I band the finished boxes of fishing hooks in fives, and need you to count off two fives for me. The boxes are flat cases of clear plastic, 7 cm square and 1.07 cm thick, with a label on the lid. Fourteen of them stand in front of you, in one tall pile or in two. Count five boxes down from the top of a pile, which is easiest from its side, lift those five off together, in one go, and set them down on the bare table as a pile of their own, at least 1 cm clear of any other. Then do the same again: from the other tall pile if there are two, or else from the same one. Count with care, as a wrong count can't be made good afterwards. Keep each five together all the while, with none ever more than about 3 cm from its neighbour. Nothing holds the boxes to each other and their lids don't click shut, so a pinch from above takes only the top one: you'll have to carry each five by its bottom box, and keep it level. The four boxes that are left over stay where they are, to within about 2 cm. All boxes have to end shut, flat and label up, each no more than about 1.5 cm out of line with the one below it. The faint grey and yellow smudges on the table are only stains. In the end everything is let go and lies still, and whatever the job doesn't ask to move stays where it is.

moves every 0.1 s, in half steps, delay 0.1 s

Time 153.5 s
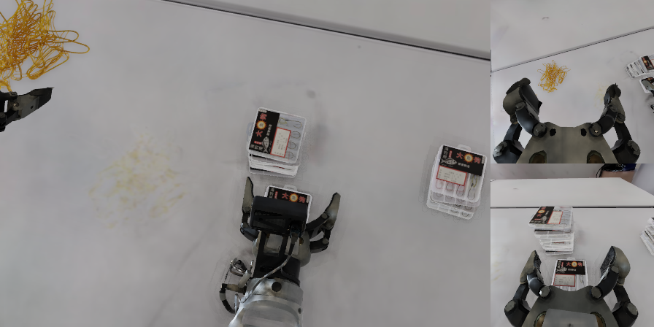C575 R517747310517517597598501483119e541707185 L428705334535556575590502456121e406699215

R477498506
R481498506e478496500
R485498506e478496500
R486500503
R492502501e500500504 Le500500500
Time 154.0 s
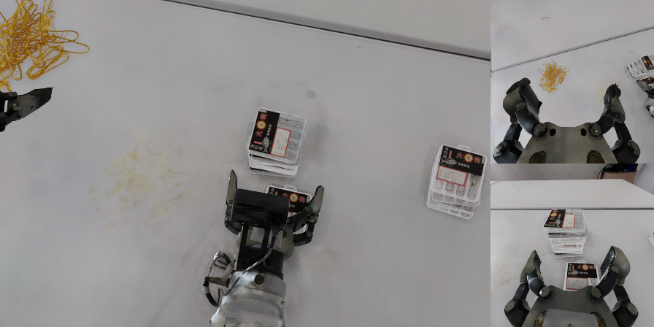C575 R512746312517516597598501483119e536706187 L428705334535556575590502456121e406699215

R490500503500498500500
R494498503e507502505 Le500500500
R492500503
R494500501
R496500500
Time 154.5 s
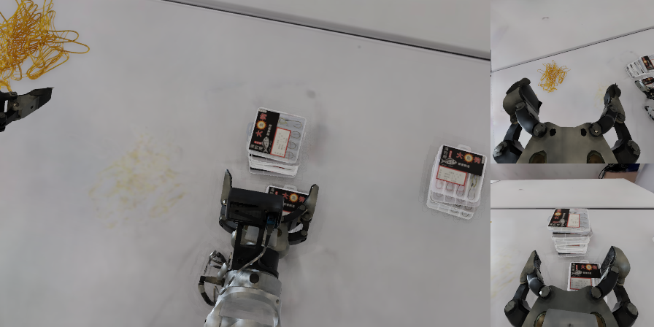C575 R510747313516516597599501484119e536707188 L428705334535556575590502456121e406699215

hold
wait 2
R499500510502500502495
R502502520502500502495
R505502526500500500486
R506502523500502500488
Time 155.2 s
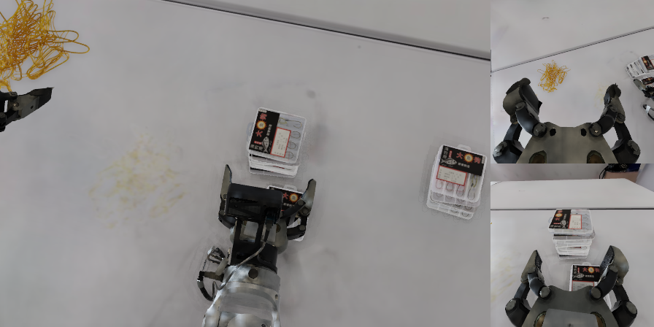C575 R510747315516516597599502484114e536706190 L428705334535556575590502456121e406699215

R504502520500502500492
R504502516
R501502512
R503502512502500500493
R501502512500500500493
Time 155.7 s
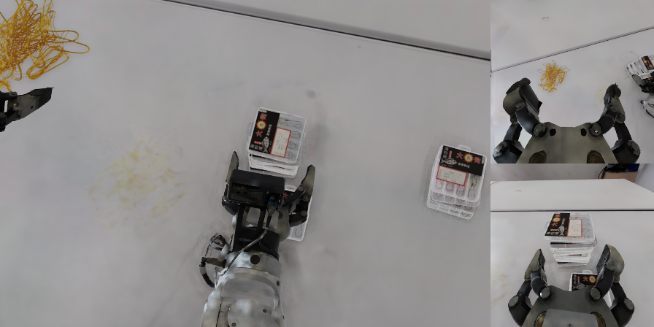C575 R511748319517516597598502483104e535706194 L428705334535556575590502456121e406699215

R503502514
R501500512
R503502506500500502462
R500502502500500502462
R500500500500500500473
